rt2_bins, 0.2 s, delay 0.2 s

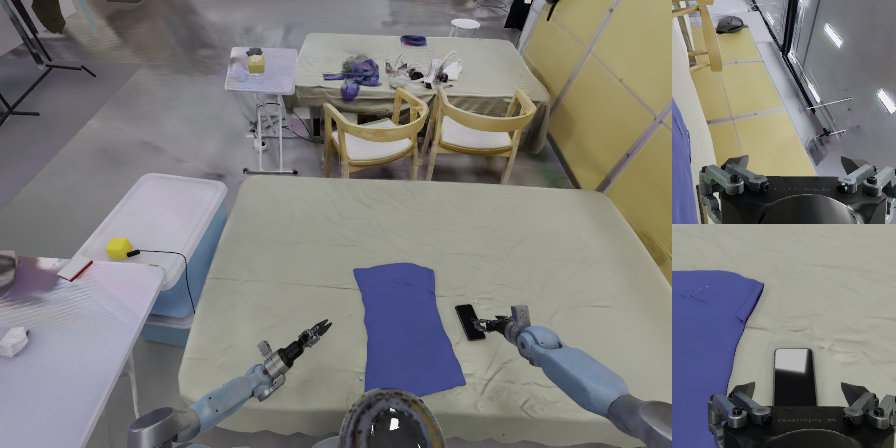R 557 -460 118, 64 10 -77, 16 -99 0, 92. L 488 92 191, 57 -76 31, -35 12 93, 99. Camera -45 72 1269, 67 1 -74, 3 -100 2

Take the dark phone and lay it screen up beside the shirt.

1 128 128 128 128 128 128 29 128 128 128 128 128 128 9
